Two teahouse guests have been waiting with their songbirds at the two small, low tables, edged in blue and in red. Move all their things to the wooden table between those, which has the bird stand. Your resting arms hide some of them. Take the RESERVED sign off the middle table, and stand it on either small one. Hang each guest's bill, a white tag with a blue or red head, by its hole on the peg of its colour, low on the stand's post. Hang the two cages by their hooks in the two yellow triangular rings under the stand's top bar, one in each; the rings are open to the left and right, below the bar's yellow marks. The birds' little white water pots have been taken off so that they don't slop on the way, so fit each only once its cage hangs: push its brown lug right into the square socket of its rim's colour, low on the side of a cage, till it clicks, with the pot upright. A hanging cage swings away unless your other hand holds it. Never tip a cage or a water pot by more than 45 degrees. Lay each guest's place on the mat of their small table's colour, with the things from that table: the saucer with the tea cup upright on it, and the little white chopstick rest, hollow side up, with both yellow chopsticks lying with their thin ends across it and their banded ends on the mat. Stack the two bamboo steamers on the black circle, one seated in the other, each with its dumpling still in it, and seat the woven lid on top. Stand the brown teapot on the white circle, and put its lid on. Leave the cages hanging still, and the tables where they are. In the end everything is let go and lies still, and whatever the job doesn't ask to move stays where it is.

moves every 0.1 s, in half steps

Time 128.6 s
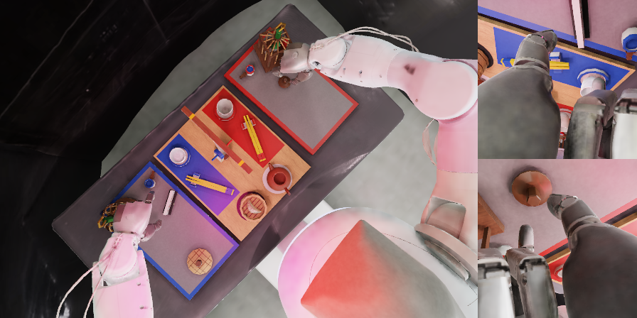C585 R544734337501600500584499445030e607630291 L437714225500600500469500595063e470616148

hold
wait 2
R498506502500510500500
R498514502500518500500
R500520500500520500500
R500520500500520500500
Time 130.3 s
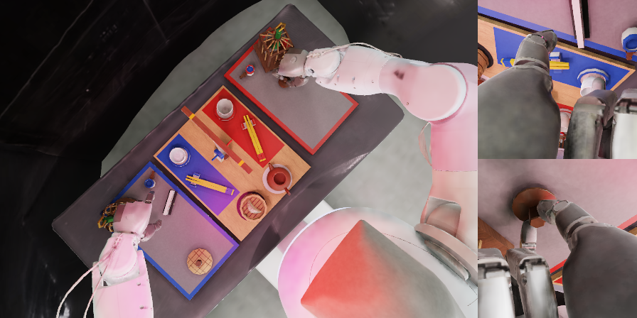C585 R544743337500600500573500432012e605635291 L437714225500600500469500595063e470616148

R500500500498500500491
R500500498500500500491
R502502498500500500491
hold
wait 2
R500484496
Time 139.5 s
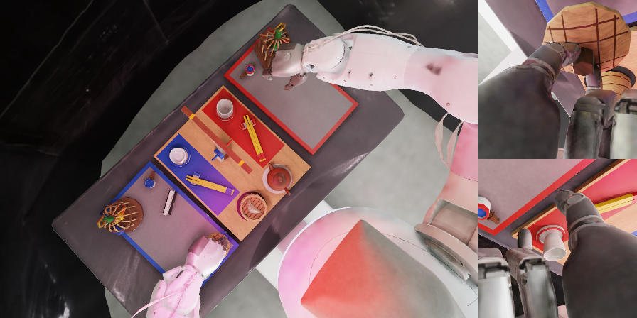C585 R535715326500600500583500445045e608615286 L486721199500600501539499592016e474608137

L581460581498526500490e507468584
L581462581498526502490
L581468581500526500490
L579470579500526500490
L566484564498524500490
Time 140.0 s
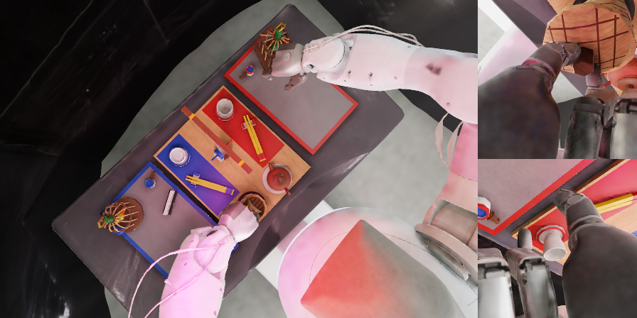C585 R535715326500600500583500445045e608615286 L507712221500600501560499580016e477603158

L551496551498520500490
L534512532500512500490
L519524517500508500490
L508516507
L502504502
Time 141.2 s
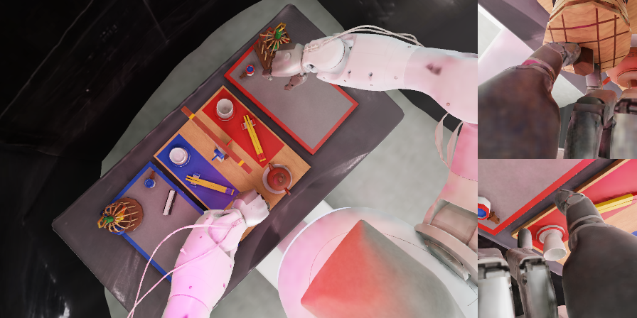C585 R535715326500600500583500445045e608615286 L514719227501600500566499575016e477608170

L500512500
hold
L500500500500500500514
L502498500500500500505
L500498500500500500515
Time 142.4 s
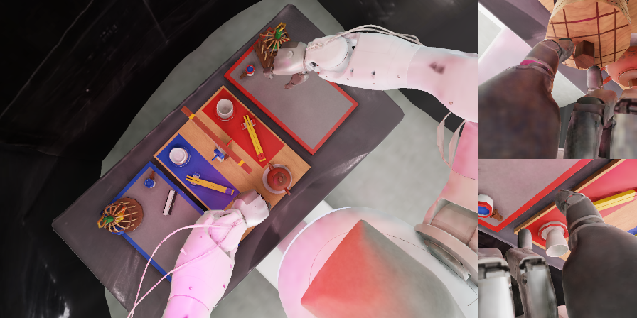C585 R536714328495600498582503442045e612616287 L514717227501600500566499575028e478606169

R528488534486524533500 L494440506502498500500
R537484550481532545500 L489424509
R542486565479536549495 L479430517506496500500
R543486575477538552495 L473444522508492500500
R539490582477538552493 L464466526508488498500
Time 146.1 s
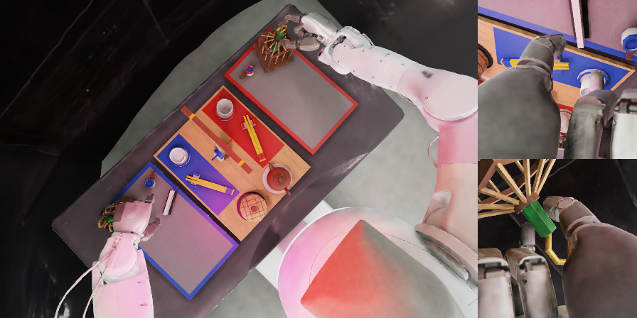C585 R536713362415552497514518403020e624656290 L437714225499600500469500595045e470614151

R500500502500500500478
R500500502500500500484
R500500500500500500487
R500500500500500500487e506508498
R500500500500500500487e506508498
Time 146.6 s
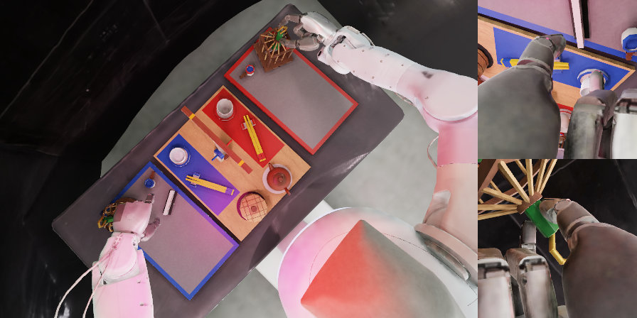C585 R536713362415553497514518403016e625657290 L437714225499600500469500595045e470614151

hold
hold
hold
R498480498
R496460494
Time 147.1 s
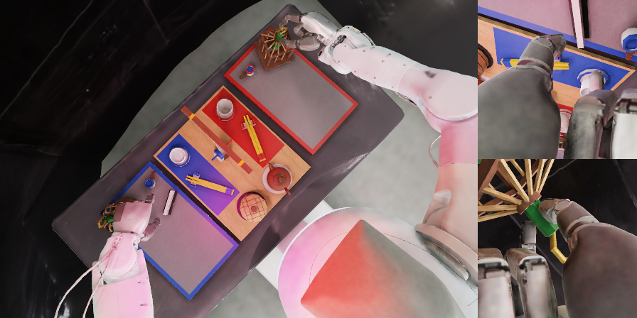C585 R535711362415553497514517403015e626656290 L437714225499600500469500595045e470614151

R482440475502494502490
R469434458502490502490
R454436443500488502490
R444442431500486500490
R435450426500484500490
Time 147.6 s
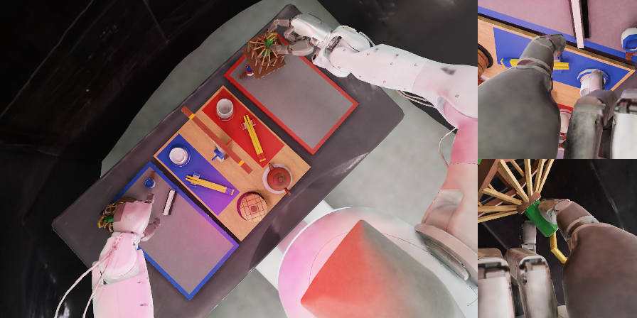C585 R524696347416553488525517405015e631648290 L437714225499600500469500595045e470614151

R433456424500484502490
R427462424500486500490
R423462429502488500490
R419462427502488502490
R417464429500488502490
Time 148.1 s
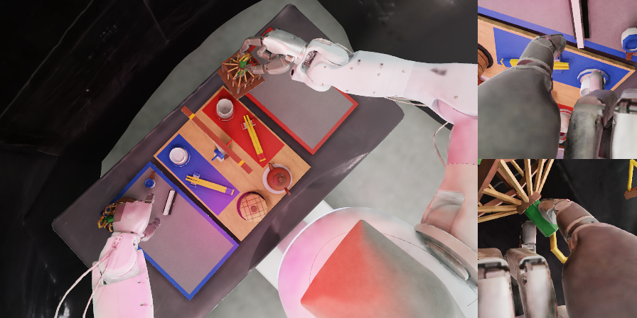C585 R504686327418553478536517408015e624644291 L437714225499600500469500595045e470614151

R419472425500488502490
R419478423500490502490
R431490414500490500490
R440498406500488500490
R454510407500490500490
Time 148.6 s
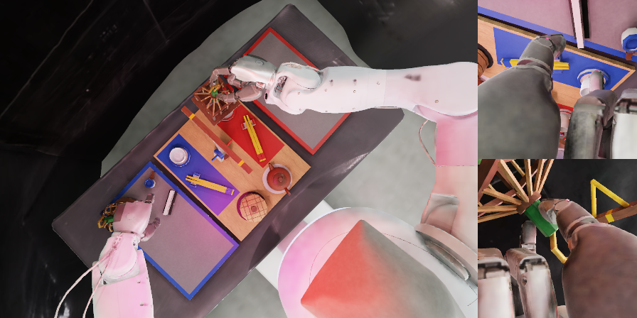C585 R486684305421553470545517412015e613642292 L437714225499600500469500595045e470614151

R464518408500490502490e472514498
R474514434500494502490e478514497
R477506457
R487500481
R496500492
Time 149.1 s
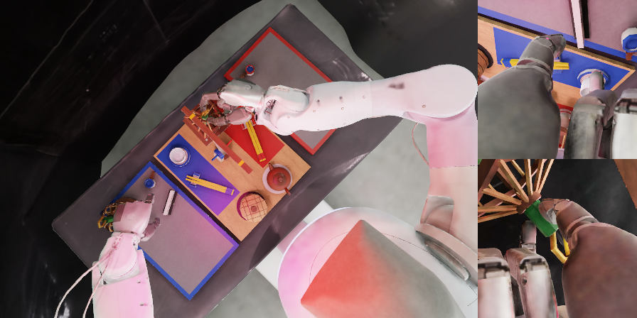C585 R481687292422552467548517414015e607644292 L437714225499600500469500595045e470614151

hold
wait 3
R492498493
R481500485500498498490
R481504483
R483508483
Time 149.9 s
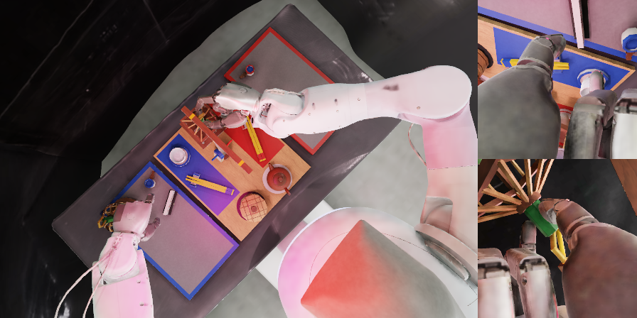C585 R478687289422553466549517414015e604644291 L437714225499600500469500595045e470614151

R485512487
R487514487
R489514491
R491514491
R496516494
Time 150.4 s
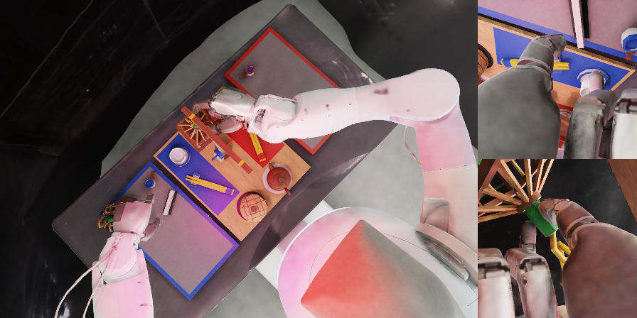C585 R475690287422553467548517414015e600646291 L437714225499600500469500595045e470614151

R500520496
R500514496
R500508494
R502504494500498498514
R502504494500498500505
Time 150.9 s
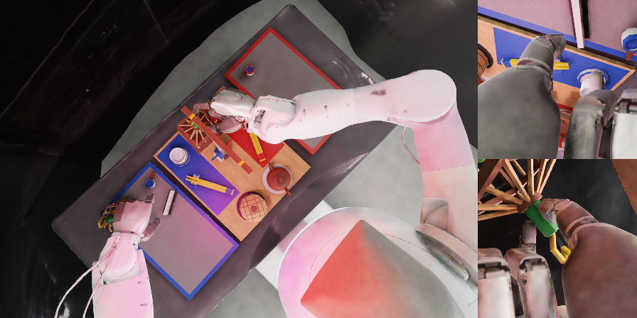C585 R475692287422553467548518414016e600647290 L437714225499600500469500595045e470614151

R502504494500498500519
R500500500500500500516
R500500500500500500509
hold
hold
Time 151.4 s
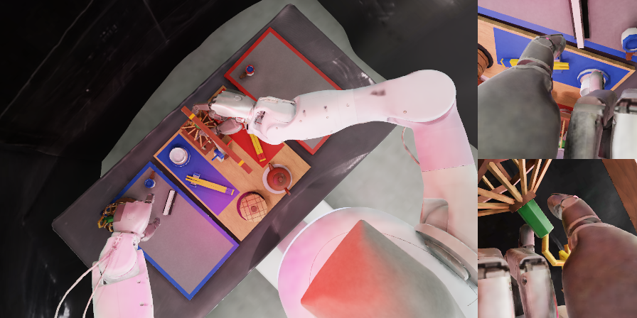C585 R475693286422553466549517414031e600647290 L437714225499600500469500595045e470614151

hold
hold
hold
hold
hold
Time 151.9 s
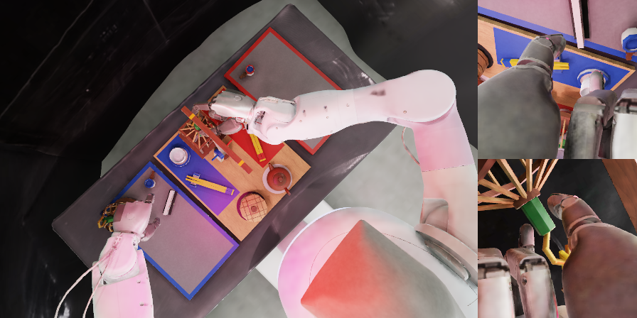C585 R475693286422553466549517414031e600647290 L437714225499600500469500595045e470614151

hold
hold
hold
hold
hold
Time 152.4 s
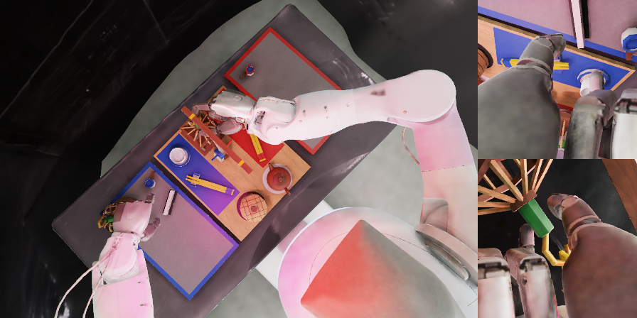C585 R475693286422553466549517414031e600647290 L437714225499600500469500595045e470614151

hold
hold
hold
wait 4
R519494513
R540490524
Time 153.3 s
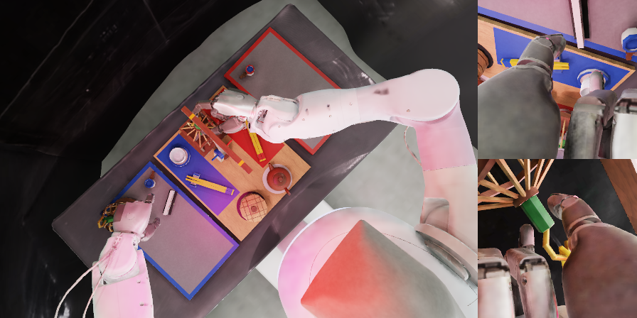C585 R477692288422552466549517414031e603647291 L437714225499600500469500595045e470614151

R559496542502500494500
R571504554503500490500
R566522558507500488500
R554542557509500483500
R540568562512500473500
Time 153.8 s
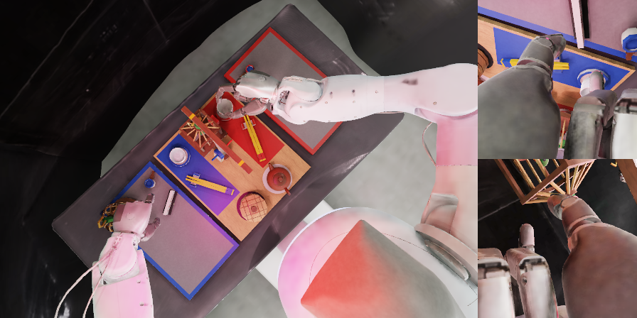C585 R493699302430564470551516416031e614644292 L437714225499600500469500595045e470614151

R530588568514498467500
R528584568516500467505
R530576570516500465505
R539558584518502463508
R550544593520504463506
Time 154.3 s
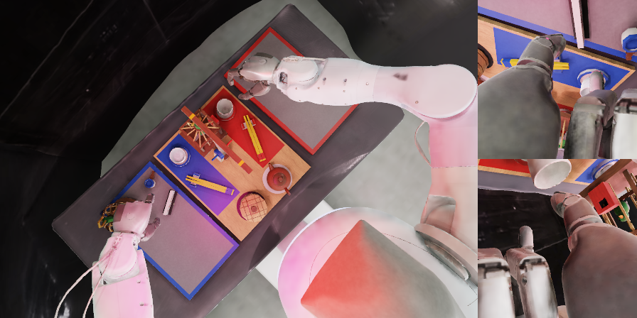C585 R503718323455588482555511417038e607644292 L437714225499600500469500595045e470614151

R552536597519504459508
R550534595519502453506
R535542580517500453500
R522552565515498453500
R510552535510498467500
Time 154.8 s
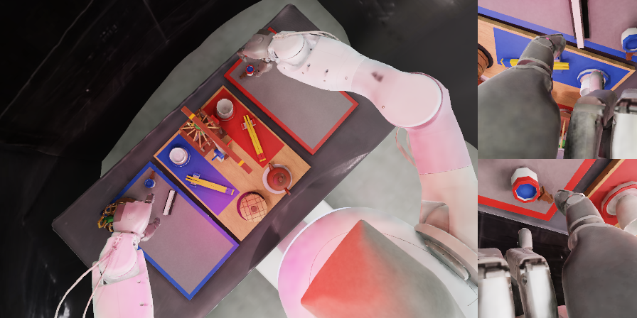C585 R514730345494600498557502418044e594645289 L437714225499600500469500595045e470614151

R501544516507498482500
R502526506503500492500
R498508498
hold
hold
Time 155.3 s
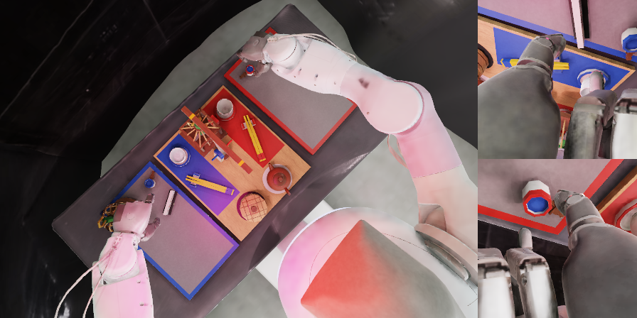C585 R514734347500600500557500418044e589649287 L437714225499600500469500595045e470614151

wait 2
R498514500498498500500
R498528500498496500500
R498532498
R498528498500496500500
R500526498
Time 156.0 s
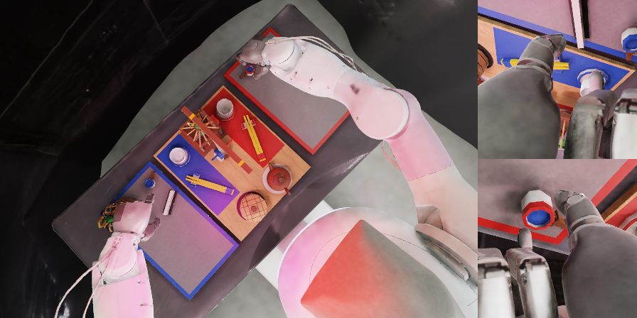C585 R513741347500600499559500419044e586655285 L437714225499600500469500595045e470614151

R502524498
R500514500
hold
R500500500500500500485
R500500500500500500485
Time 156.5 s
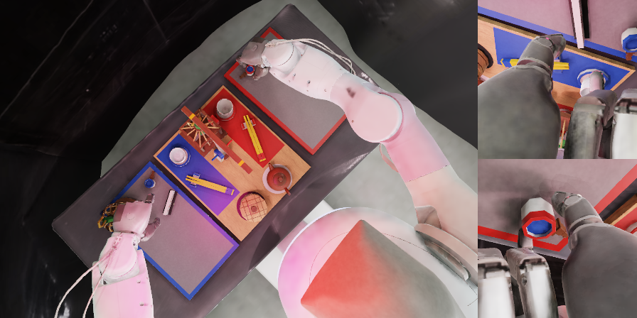C585 R513743347500600499560500420035e585657284 L437714225499600500469500595045e470614151

R500500500500502500480
R500500500500502500487
R502500500500500500492
R502500500500500500492
R500500502500500498492
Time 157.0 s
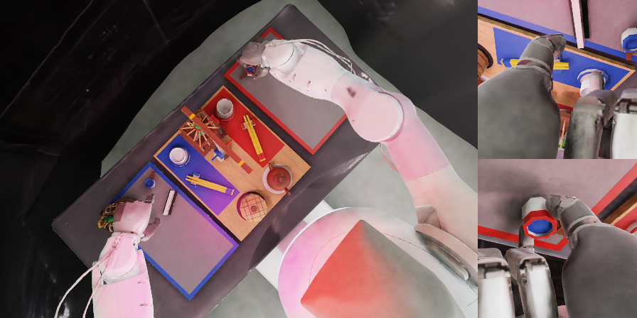C585 R513743347500600500559500419028e585657284 L437714225499600500469500595046e470614151

hold
hold
hold
hold
R502484498500500500475 L505502510504494494500
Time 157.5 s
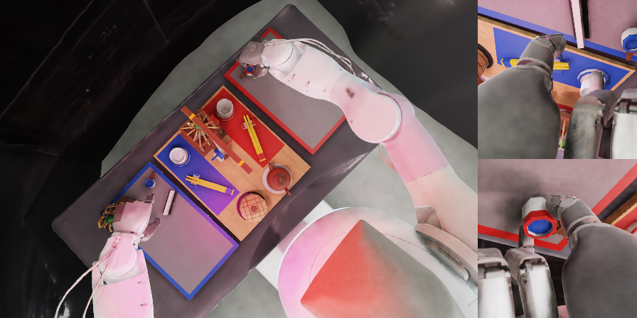C585 R513743346500600499559499419028e585656284 L437714226500600501469499595046e470615151

R500466496 L509504521507486488500
R495450490502498502490 L514510535513476479500
R491448477500496500490 L519512549518470473500
R483450459500494500490 L526516559520466467486
R478456439500492500490 L530516568520464465486
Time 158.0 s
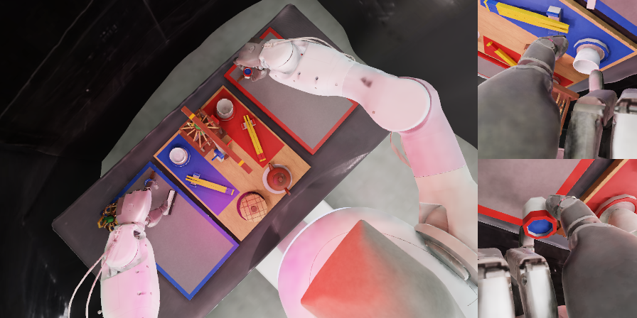C585 R510731338500600499562499422028e590644288 L442717238522596518445496583037e468623153

R472456430500490502490 L530518570520464467482
R469456424502490502490 L531518574520464467490
R467456420502490502490 L533520574520464467485
R467456420500490500490 L533518574520464467489
R465464428500490500490 L532518570522464465487
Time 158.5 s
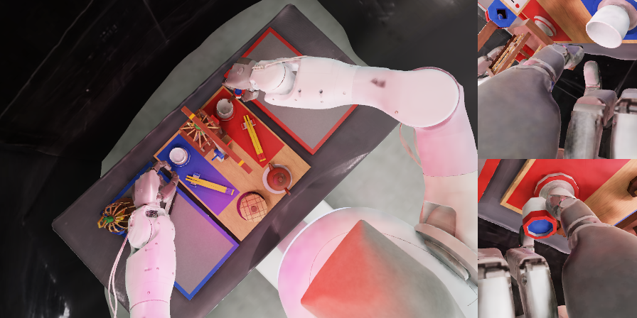C585 R502720317500600499569500428028e592633288 L451721258539579547419504559005e467635159

R462472432500492502490 L532520568522464465492
R469484450 L532522562518468471500
R476494467 L534522556514474475500
R489498487 L529520540509484483500
R496500496 L524518529503492492500
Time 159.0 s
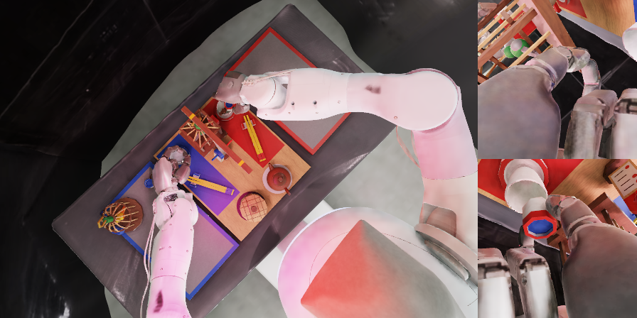C585 R496717308499600499571500430028e589631286 L459726273541563566410517541000e469647166

L511508515
L504502504
hold
hold
R496498494 L504500508
R489498491 L511500513
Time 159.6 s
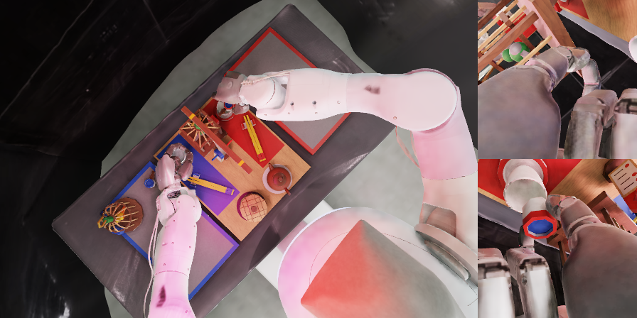C585 R495717307499600499571500430028e589631286 L461726275541562567410517540000e469648168

R487500489500498500490 L515502515
R489500489 L513502515
R491500491 L509500509
R492500493
R492500493
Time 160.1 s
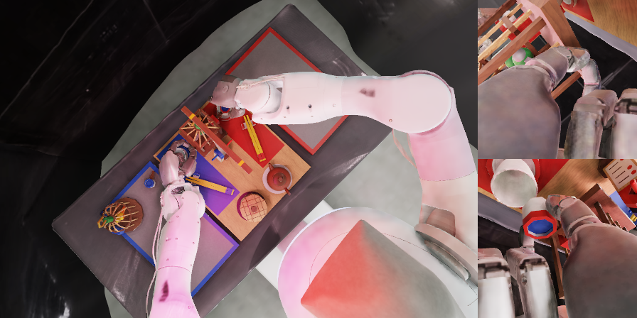C585 R492717305499600499572500430028e587631285 L463726277541562567410517540000e470648170

R491500491
R496500494
hold
hold
hold
R496500496
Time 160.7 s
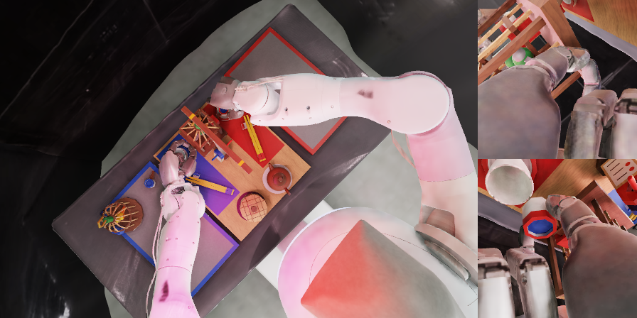C585 R491717304499600499572500430028e586631285 L463726277541562567410517540000e470648170

R494500492
R491500491
R489500491
R489500489
R491500491
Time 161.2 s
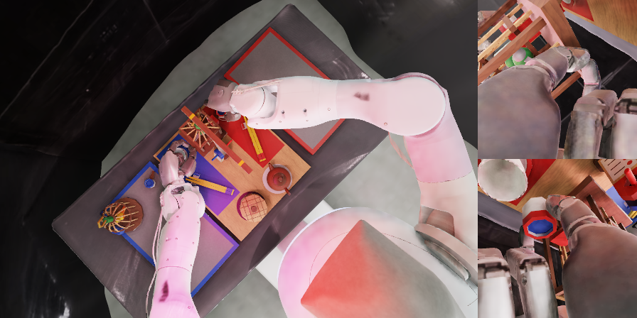C585 R490717302499600500571500430028e584631284 L463726277541562567410517539000e470648170

R494500492
R496500494
R498500494
R498500494
R498500494
R498498494
R498498494
R496500494
R496500494
R498500494
R498500494
R500498498
R502498502
R502500500500498502504
hold
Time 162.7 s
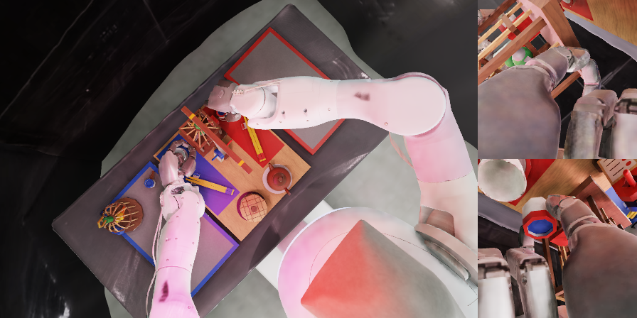C585 R490717302499600500572500430028e584631284 L463726277541562567410517539000e470648170

R498500500500500500514
R498498500500500500505
R500498498500500500514
R500498500500500500513
R500498502500500500508
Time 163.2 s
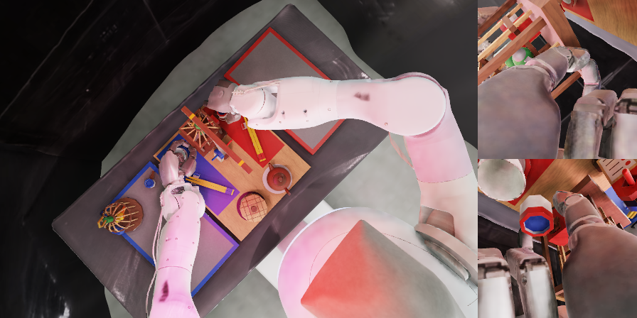C585 R490717302499600500572500430041e584631284 L463726277541562567410517540000e470648170

hold
hold
hold
R511494511 L487494483500500502500
R521488523 L476488467502500504500
R541486544 L458478438506498508500
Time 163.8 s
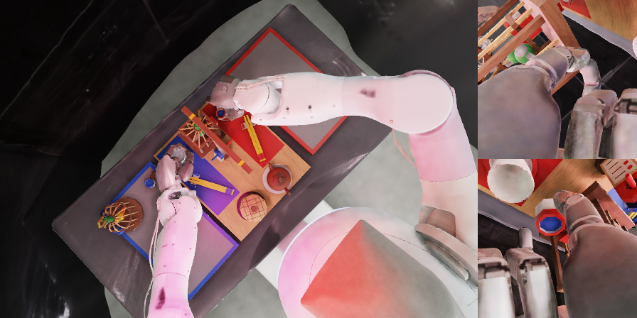C585 R493715305499600499572500431042e588630286 L460725272540562567410515540000e469646164

R554484557 L450472413509498511500
R567490570 L441470395511494515500
R575498575 L441470387513494517500
R579502577 L439476384511494515514
R577502577 L437478384509494513508
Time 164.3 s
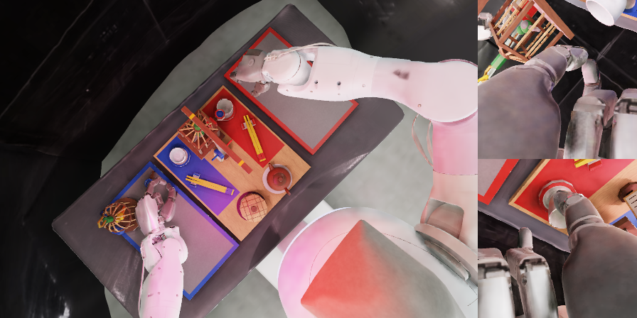C585 R512714324499600499572500431042e601628289 L445718244530560575408498538005e467641141

R567502570 L435484384507494510510
R558502562 L431488384504494508506
R543502545 L423494387502494504511
R530502530 L419496391500494502509
R513500513 L416494407498494498513
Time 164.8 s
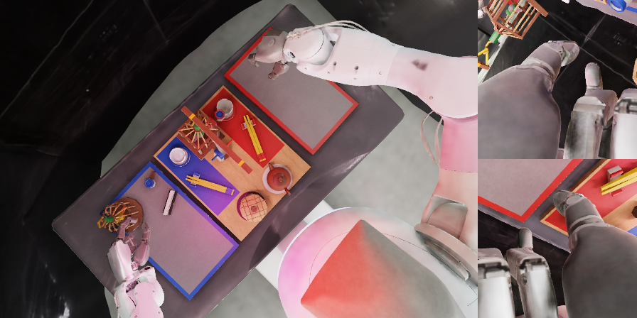C585 R524715336499600499572500430042e608629291 L426715214524559577406493534020e470640123

R504500504 L413492421498494494510
L417486451500494494510e502516498
L422482471502494494507e497520510
L437486494501494492500
L449486513504496494500
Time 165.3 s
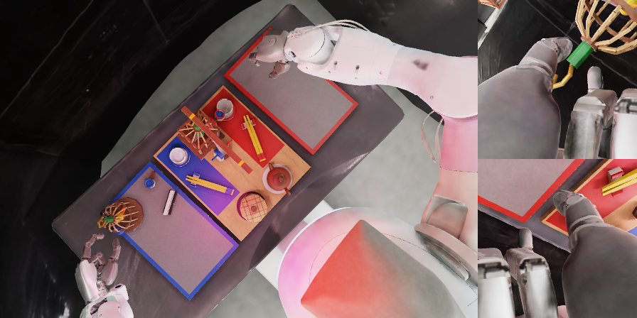C585 R524714336499600499572500430042e608629291 L407712205523558578404499529032e470643124

L470492526
L488500533502498498500
L497500520
L500500506e502508496
Le503506492
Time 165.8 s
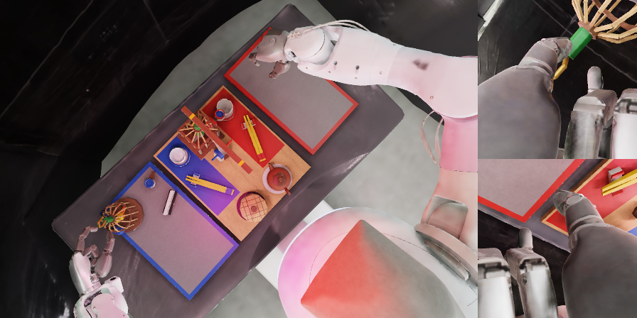C585 R524714336499600500572500430042e608629291 L403711210523556580404500528032e469645129

hold
hold
hold
L503504514
L508508532
L508508536
